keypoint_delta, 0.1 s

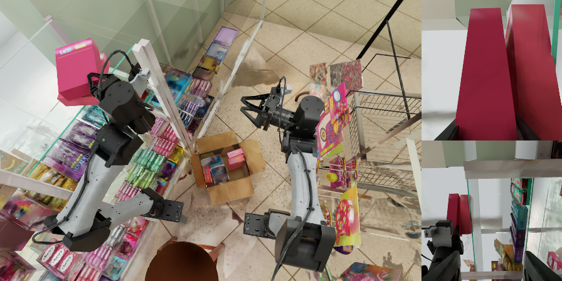R 64 569 375, -89 1 46, 0 100 -2, 49. L -321 425 368, -74 0 67, 0 100 0, 36. Camera 1496, -7 91 41, 100 7 0

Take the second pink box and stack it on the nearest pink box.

R500500500500495500500504500 L501507500503526502505474505
